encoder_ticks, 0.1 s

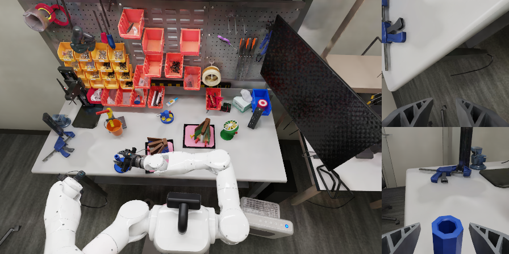R joints -1 -95 -13 -88 93 4 -16, 340 415 122, 21 93 -30, 97 -22 0, 46. L joints 43 69 -23 -129 -51 24 -29, 173 603 153, 36 45 -81, -40 -71 -58, 21. Camera -113 -34 1198, 54 3 -84, 7 -100 1
2037,962,1895,1042,3105,2099,1861,46,2532,2839,1789,582,1469,2325,1715,21

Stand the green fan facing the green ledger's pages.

2038,964,1896,1039,3109,2103,1860,47,2532,2839,1789,582,1469,2325,1715,22
